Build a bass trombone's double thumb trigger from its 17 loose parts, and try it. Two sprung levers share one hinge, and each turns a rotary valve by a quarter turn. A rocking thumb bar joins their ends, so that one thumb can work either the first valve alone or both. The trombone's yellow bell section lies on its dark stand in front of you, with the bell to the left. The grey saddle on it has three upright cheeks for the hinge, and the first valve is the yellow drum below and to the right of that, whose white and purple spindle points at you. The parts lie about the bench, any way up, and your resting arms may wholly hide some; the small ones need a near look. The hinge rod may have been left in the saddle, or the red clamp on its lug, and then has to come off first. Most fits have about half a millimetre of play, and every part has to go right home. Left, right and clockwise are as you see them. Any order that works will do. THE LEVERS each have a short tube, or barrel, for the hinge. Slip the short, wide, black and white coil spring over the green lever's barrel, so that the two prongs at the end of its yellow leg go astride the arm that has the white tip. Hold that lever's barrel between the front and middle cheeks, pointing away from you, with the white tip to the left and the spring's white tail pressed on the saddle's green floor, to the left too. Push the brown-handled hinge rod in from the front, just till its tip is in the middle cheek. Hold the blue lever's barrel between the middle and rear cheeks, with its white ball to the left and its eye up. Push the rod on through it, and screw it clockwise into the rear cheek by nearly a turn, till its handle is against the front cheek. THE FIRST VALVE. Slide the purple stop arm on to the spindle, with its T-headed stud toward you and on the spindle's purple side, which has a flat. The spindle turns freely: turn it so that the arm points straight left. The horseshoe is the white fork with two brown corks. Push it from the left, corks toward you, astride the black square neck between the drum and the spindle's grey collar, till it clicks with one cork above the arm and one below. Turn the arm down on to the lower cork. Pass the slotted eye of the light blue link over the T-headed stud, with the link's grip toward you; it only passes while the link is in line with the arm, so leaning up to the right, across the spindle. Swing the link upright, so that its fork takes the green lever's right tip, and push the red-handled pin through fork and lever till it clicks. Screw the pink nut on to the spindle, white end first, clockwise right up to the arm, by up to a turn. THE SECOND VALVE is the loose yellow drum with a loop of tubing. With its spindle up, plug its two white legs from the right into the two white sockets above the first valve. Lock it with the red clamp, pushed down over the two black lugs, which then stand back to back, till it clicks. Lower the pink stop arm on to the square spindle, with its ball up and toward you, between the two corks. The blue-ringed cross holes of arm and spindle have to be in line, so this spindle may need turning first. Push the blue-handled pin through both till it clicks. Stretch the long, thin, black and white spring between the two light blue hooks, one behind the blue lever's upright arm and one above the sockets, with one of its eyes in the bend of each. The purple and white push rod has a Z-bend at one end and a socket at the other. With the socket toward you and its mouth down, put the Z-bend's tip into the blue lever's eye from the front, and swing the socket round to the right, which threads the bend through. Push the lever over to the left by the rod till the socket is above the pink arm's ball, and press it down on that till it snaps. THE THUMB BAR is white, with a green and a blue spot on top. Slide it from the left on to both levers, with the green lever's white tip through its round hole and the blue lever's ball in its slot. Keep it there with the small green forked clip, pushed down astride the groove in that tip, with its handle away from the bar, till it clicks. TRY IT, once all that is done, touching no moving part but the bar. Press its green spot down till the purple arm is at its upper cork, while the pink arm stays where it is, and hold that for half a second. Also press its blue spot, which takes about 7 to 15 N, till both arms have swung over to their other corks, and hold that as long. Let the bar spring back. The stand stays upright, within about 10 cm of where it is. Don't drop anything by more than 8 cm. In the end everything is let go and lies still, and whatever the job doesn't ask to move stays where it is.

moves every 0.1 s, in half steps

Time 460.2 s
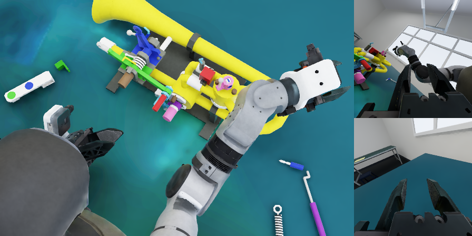C569 R573683341591523536530524408039e506687290 L473685314585449509471439427032e394694296

R492548475500516536500
R484546472498514537500
R481540471498514537500
R477538471496514536500
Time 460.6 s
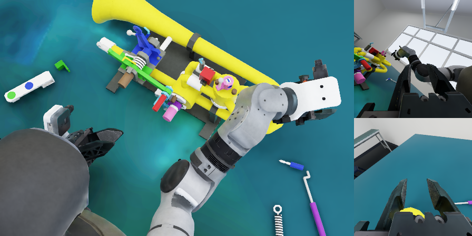C569 R571695335584548524513525404039e504686292 L473685314585449509471439427032e394694296

R477538471496514536500
R477538471494514537500
R479538471496514536500
R479542472494514537500
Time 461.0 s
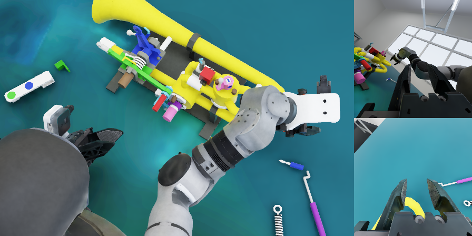C569 R567706328571569512497521402039e503684293 L473685314585449509471439427032e394694296

R479544472494512537500
R479544472494512537500
R481542471494514537500
R483538475495514534500
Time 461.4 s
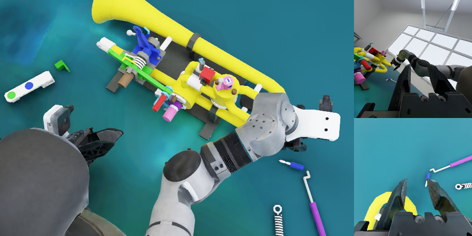C569 R562716322551586502483512402039e505682294 L473685314585449509471439427032e394694296

R487532479496512529500
R492524484497510521500
R500506491500506509500
R502500495500504504500
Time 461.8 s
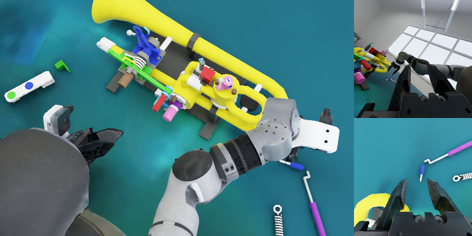C569 R559723319536593497477506403039e508680293 L473685314585449509471439427032e394694296

R504500496500504504500
R504502496500504504500
R507498496500506504500
R507496496e506486504
